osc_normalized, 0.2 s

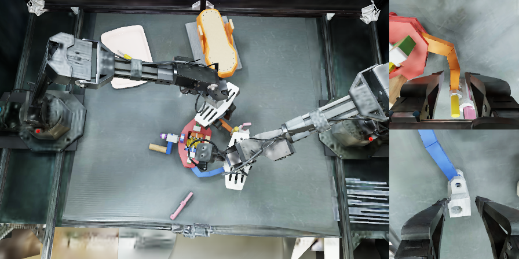R -138 -103 51, 2 0 -100, 99 -16 2, 37. L 0 -67 42, -16 -20 -97, 77 -64 0, 30. Camera -284 22 937, 28 0 -96, 2 -100 1

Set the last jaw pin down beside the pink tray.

[0.001, 0.002, 0.003, 0.000, 0.000, 0.000, -0.07, 0.000, 0.000, 0.000, 0.000, 0.000, 0.000, 0.11]
